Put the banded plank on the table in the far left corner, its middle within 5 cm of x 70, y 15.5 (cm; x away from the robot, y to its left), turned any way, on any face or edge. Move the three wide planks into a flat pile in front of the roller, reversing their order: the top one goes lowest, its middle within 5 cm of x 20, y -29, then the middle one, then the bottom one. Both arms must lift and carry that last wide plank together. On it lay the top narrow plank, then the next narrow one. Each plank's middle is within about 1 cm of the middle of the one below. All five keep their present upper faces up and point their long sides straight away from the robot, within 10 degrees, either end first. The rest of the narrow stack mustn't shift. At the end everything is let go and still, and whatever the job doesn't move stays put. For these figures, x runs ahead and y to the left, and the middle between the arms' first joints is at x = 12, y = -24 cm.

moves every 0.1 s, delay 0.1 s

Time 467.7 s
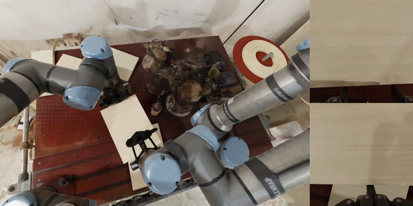C569 R508663250494599510588500548000 L476665310506599489412500452067

R507509482501504500500 L516510479499504500500
R507509483501504500500 L516510479499504500500
R507510483501504500500 L516511479499504499500
R508510483501504500500 L517511479499504499500
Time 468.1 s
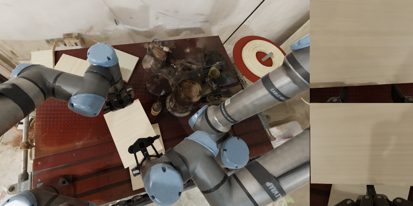C569 R510665245494599510589500545000 L479667306505599489411499455067

R508511483501504500500 L517511479499504499500
R508511483501504500500 L518511479499505500500
R508511483501504500500 L518512479499505500500
R508511484501504500500 L518512479499505500500
